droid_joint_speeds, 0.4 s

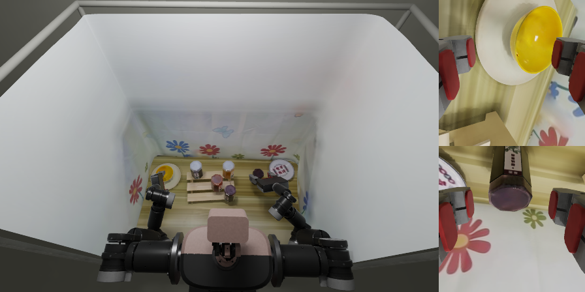R joints -75 96 -153 129 -22 -113 40, 509 -226 134, 63 14 -77, -18 98 3, 106. L joints -98 -107 129 -129 38 118 -118, 475 398 82, 52 12 -84, 82 18 54, 106. Camera -84 18 1314, 57 2 -82, 2 -100 0

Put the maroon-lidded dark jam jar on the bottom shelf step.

[-0.14, 0.07, 0.28, -0.41, -0.02, 0.52, -0.17, 0.00, 0.00, 0.00, 0.00, 0.00, 0.00, 0.00, 0.00, 0.00]
